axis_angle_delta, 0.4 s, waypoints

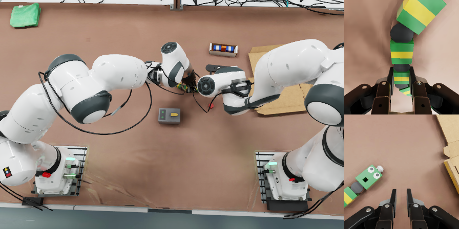R 390 -252 72, 42 -36 -83, -26 -93 26, 19. L 406 -117 23, -4 -37 -93, 99 -11 0, 25. Camera -142 -15 1094, 35 1 -94, 2 -100 -1

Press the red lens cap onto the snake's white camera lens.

right position: -6.5 3.8 -1.1; rotation: 0.27 -0.59 -0.76 22.1; gripper: 1.9
left position: 0.0 0.0 0.0; rotation: -0.12 -0.42 -0.90 0.1; gripper: 0.0
